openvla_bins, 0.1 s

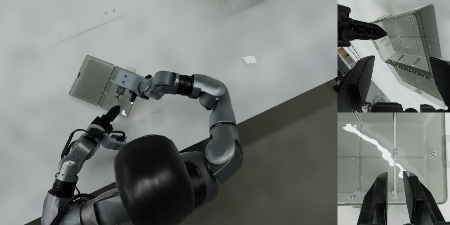R -129 -87 815, -52 -10 85, 37 -92 11, 16. L -185 3 755, 29 -57 77, -60 52 61, 64. Camera 846, 0 -12 -99

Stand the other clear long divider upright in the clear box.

130 126 117 128 125 128 50 130 128 126 120 122 137 200
